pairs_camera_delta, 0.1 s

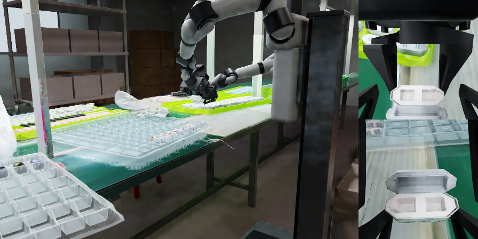R 99 -88 1553, -53 61 -59, -79 -11 60, 61. L 95 -124 1538, 43 58 69, 80 11 -59, 89. Camera 304, -1 -98 -20

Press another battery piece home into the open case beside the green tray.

R: position x=+0 y=+0 z=+0 grip=-41 | L: position x=+0 y=-8 z=-3 rotation rx=-0.2 ry=-0.2 rz=-0.2 grip=+1
